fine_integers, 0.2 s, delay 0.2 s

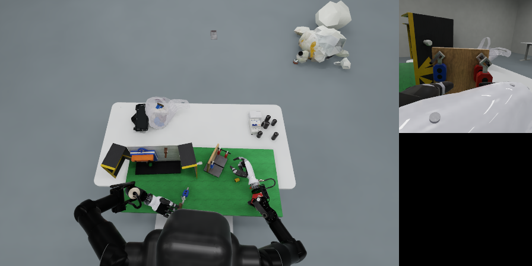R 460 -196 149, 44 89 10, 89 -45 4, 36, tips -56 111 186, -62 170 204, -63 120 151, -83 124 141, -103 129 132. L 221 81 120, -5 -97 24, -1 -24 -97, 29, tips 36 113 188, 38 178 198, 43 126 147, 64 131 139, 85 135 132. Camera 34 -18 1286, 47 1 -88, 4 -100 1
46002,-19600,14909,-14402,-9380,-16310,3556,-5612,11056,18618,-6246,16988,20371,-6315,11975,15063,-8324,12450,14078,-10343,12928,13177,22052,8144,12023,-502,-19120,24485,2932,3575,11261,18779,3846,17848,19828,4299,12644,14661,6441,13128,13945,8537,13485,13220

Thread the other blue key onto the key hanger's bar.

42528,-13696,12958,-13189,-9261,-15709,4139,-5604,11121,18594,-6247,16970,20370,-6315,11975,15063,-8324,12450,14077,-10343,12928,13177,22042,8148,12008,-518,-19129,24477,0,3571,11216,18781,3848,17800,19827,4290,12643,14642,6441,13128,13945,8537,13485,13220
